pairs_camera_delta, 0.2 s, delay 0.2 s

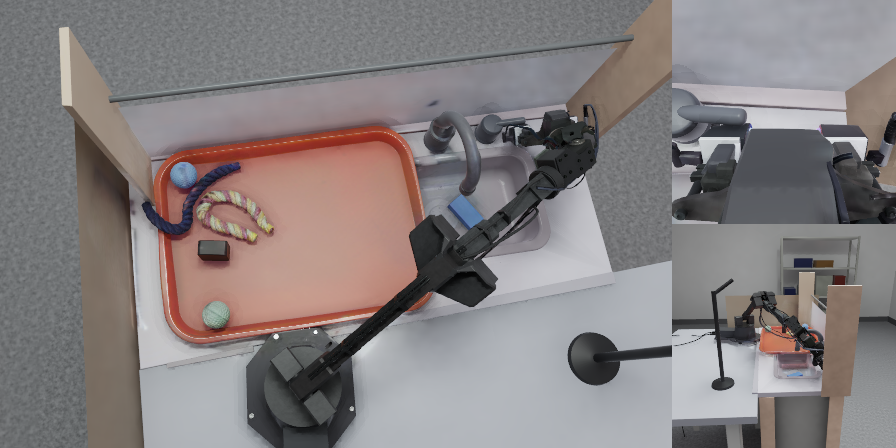R 332 -154 939, 1 -37 93, 98 -17 -8, 41. Camera 947, 5 -27 -96

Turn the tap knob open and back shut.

position x=-2 y=-13 z=+4 rotation rx=-0.1 ry=-0.4 rz=-0.9 grip=-1
